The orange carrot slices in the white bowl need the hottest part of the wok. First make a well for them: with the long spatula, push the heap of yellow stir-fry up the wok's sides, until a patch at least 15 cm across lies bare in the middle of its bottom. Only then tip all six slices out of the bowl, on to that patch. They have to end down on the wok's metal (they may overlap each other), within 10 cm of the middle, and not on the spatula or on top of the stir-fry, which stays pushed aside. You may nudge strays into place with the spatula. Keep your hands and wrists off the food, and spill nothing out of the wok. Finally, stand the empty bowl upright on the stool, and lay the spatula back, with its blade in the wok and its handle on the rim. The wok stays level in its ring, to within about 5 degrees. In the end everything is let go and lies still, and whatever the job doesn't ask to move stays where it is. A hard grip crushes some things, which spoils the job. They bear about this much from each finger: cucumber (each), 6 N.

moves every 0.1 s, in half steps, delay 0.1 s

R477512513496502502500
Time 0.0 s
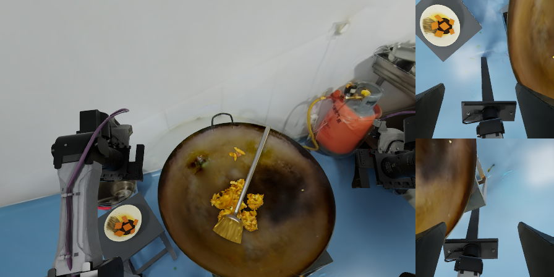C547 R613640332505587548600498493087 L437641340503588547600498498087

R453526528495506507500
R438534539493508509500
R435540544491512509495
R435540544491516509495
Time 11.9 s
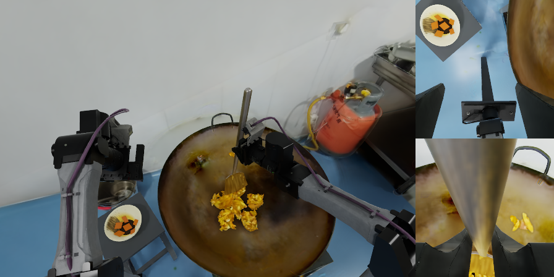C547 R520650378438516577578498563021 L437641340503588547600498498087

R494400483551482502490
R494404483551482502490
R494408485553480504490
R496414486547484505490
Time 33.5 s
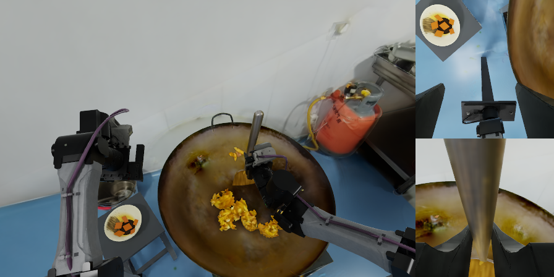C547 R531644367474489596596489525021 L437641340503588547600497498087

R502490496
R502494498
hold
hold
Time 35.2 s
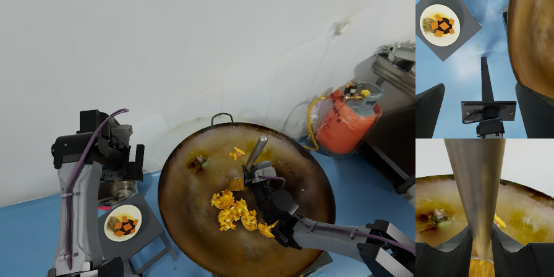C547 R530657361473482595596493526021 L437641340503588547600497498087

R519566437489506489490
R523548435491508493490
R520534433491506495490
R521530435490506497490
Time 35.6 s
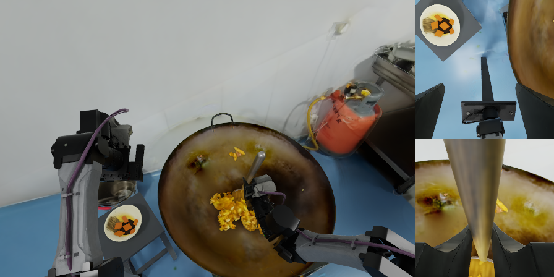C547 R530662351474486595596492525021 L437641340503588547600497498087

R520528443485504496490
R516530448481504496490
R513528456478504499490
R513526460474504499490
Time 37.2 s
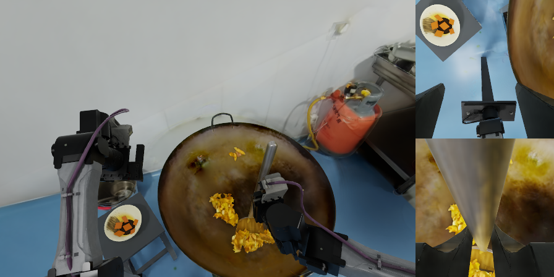C547 R533655333477526594597502524021 L437641340503588547600497498087

R493512507504500502490
R497518508508500499490
R503532510509500491490
R511548509506502481490
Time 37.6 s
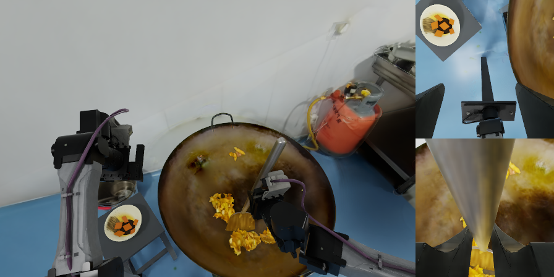C547 R530650334473517595596511525021 L437641340503588547600497498087

R516544514505502477490
R516532520508504479490
R515512528510504479490
R516500534509504477490
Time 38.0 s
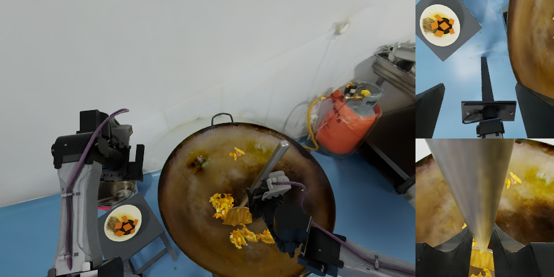C547 R530647336472510595596509527021 L437641340503588547600497498087

R515488543509506477490
R508468547514504482490
R501470560515506488490
R500490564513506490490
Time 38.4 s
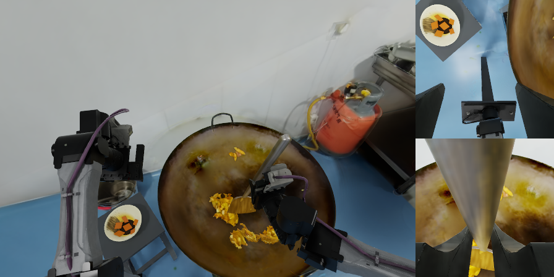C547 R532639342475502597597505525021 L437641340503588547600497498087

R497514563507506487490
R496528555504504485490
R495526547503502488490
R497522541503502492490
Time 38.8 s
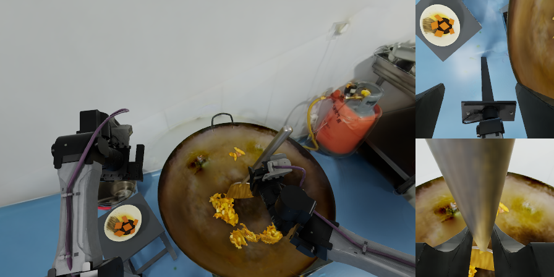C547 R532638349477497597597504523021 L437641340503588547600497498087

R498522536501504492490
R498524534501504492490
R498524532499504490490
R498524532499504490490
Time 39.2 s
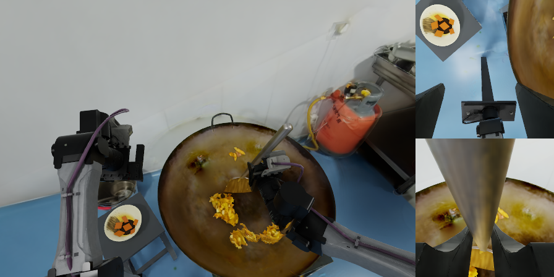C547 R532638353478494597597505523021 L437641340503588547600497498087

R498522532501504492490
R499522528499502492490
R499524522497502490490
R498526518497502490490
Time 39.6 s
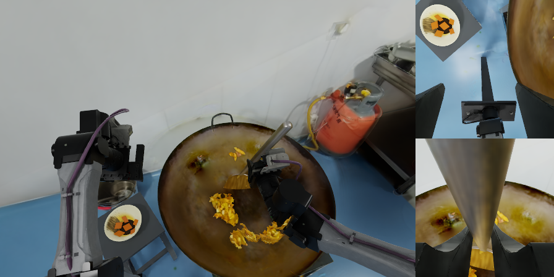C547 R532637355478492597597505522021 L437641340503588547600497498087

R498526516497502488490
R500528516497504488490
R500528516497504488490
R500524514497502490490
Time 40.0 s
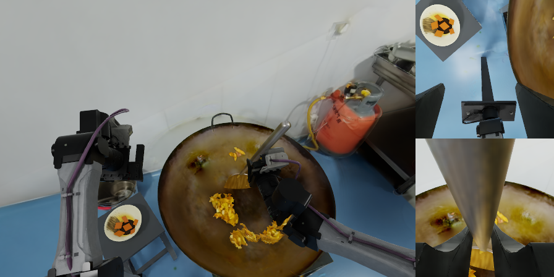C547 R531639356478494597597503522021 L437641340503588547600497498087

R503512508
R502502504
hold
hold
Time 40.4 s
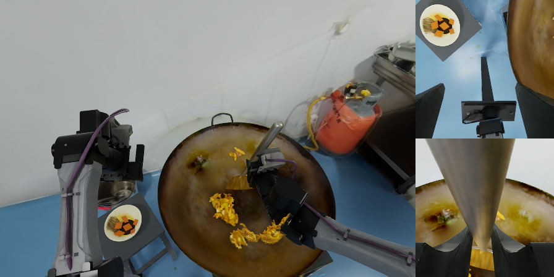C547 R532641357479495598598501521021 L437641340503588547600497498087

hold
R500504518502508502490
R500506536506516501490
R502512550506522501490
R508520553506528499490
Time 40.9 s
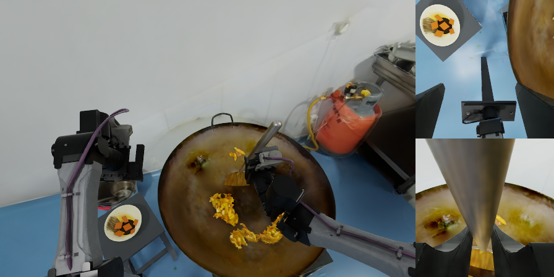C547 R530641361482491598598502518021 L437641340503588547600497498087

R511542539504522500490
R511564525500514500490
R509582511498508498490
R508600503493506495490
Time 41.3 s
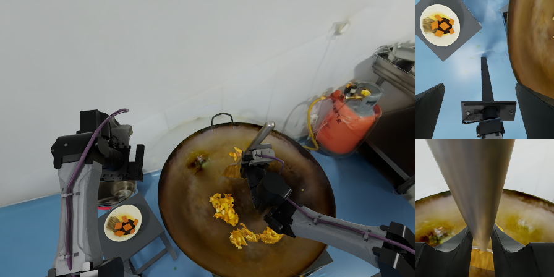C547 R529644367490485598599506511021 L437641340503588547600497498087

R507610495489504491490
R507606489489504491490
R505586477491504495490
R502574468492504499490
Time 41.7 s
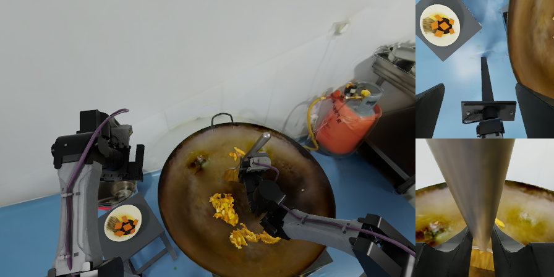C547 R529654368492486599599505509021 L437641340503588547600497498087

R501566456492502499490
R496558448492500499490
R495554438492502501490
R496548432492504503490
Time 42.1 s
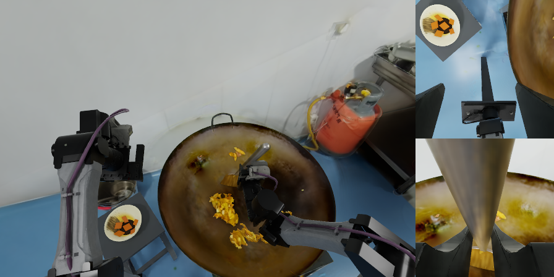C547 R528659362492486599599506509021 L437641340503588547600497498087

R497542426493504505490
R501536423491504505490
R506526427491506507490
R510512430491506511490
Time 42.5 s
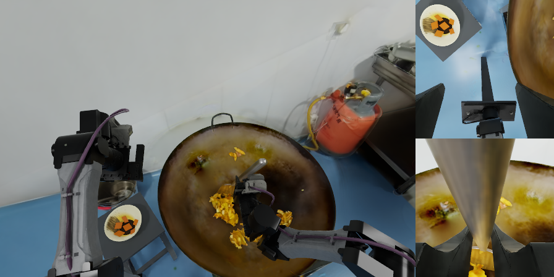C547 R524662352492488599599509509021 L437641340503588547600497498087

R510506434489504511490
R509506439485504512490
R506502445482502516490
R502496449482500520490
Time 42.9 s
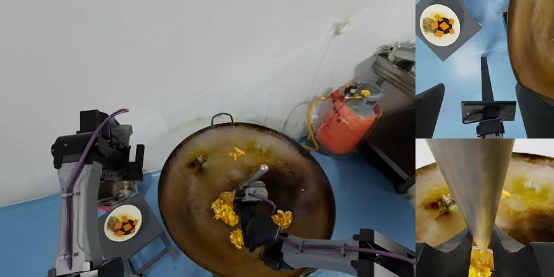C547 R524662345495495600599509506021 L437641340503588547600497498087

R497486458483500526490
R489484459481498526490
R483480462481496530490
R479478462482494534490
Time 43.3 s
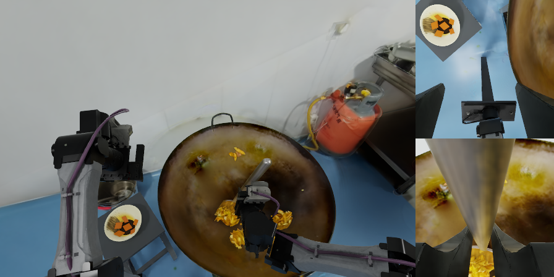C547 R526661341498506600599512501021 L437641340503588547600497498087

R478478464482494536490
R474476467482492536490
R472474467484492536490
R470472467484492536490
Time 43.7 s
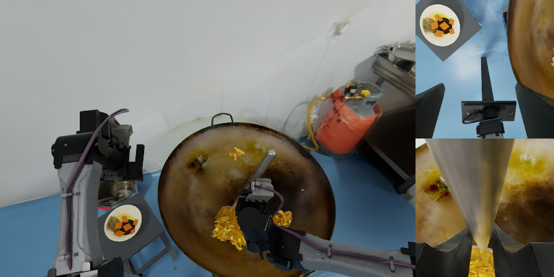C547 R526659339500516599599516498021 L437641340503588547600497498087

R471478473494490533490
R471484479503490528490
R480492484508490519490
R501506490508496503490
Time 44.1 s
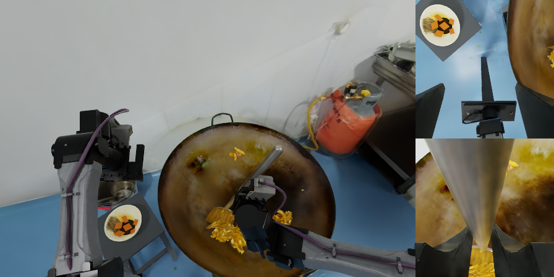C547 R521655338493515599595531502021 L437641340503588547600497498087

R517524492507498489490
R521528493506500483490
R528516499508502481490
R533506504508504481490
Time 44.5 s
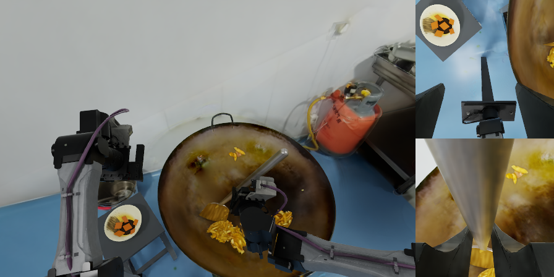C547 R520653339492509599595532505021 L437641340503588547600497498087

R539486509510504479490
R548468514510504481490
R557452522510504481490
R557440525508504483490
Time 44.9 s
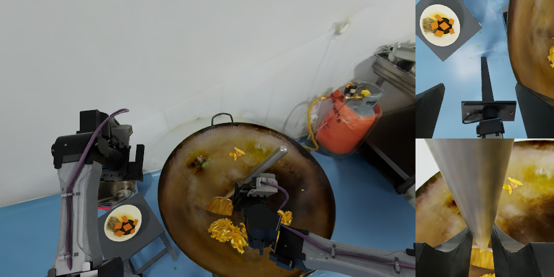C547 R524648342494504600597524505021 L437641340503588547600497498087

R551450526505502487490
R541460523501500492490
R532468516
R524472513500498500490
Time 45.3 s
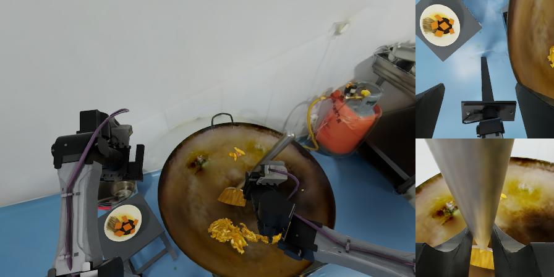C547 R532643347496504600598517503021 L437641340503588547600497498087

R519474510
R517474506500500502490
R519476504
R519474504
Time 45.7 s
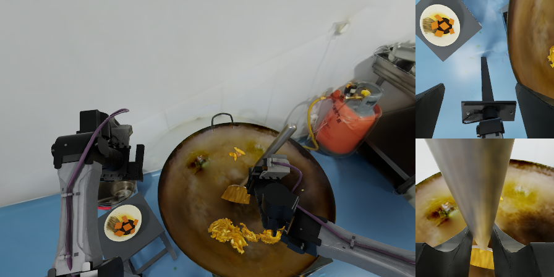C547 R534642350496506600599516503021 L437641340503588547600497498087

R521474506500502504490
R520476502
R516476498
R511478495503500506490
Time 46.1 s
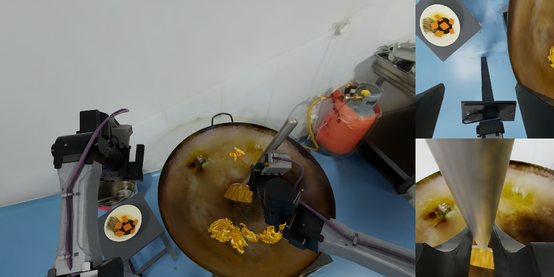C547 R535642351496507600599515503021 L437641340503588547600497498087

R509480495503500506490
R509480493503500506490
R511480493503502506490
R509482495503502506490
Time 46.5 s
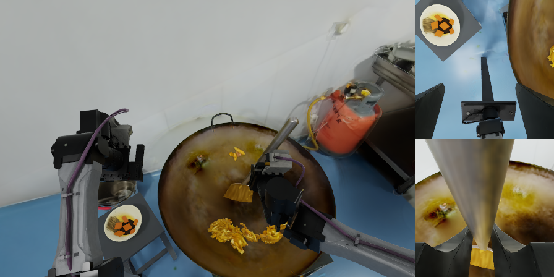C547 R536640351495506600599516504021 L437641340503588547600497498087

R506490497
hold
R502504500
R502504500
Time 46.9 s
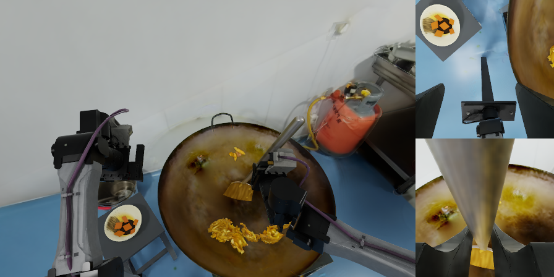C547 R536639350495505600598517504021 L437641340503588547600497498087

R502504500
hold
R502504500
hold
hold
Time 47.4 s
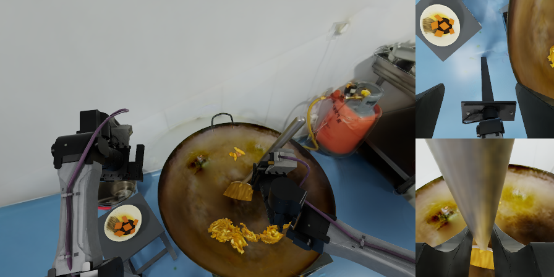C547 R536639350496505600598518503021 L437641340503588547600497498087

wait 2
R518496518496502496490 L494530501504504502495
R536488534491502495490 L488558499506510503495
R546474549492502499490 L485580492507514505500
R525464537 L488556487506514503500
R518466534498494504490 L490554487508516503495
